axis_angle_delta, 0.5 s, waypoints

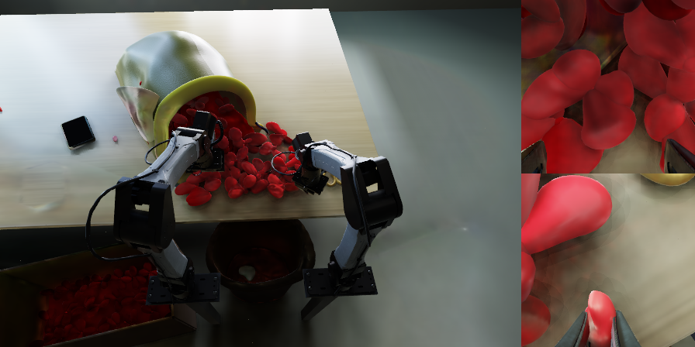R 298 -174 44, 10 -10 -99, -58 -82 3, 16. L 353 163 126, 33 1 -94, 1 -100 -1, 71. Camera -189 17 898, 55 -3 -83, -4 -100 0

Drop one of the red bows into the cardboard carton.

right position: 0.8 0.5 1.4; rotation: 0.20 -0.98 0.01 2.6; gripper: 1.0
left position: 0.0 0.0 0.0; gripper: 7.1
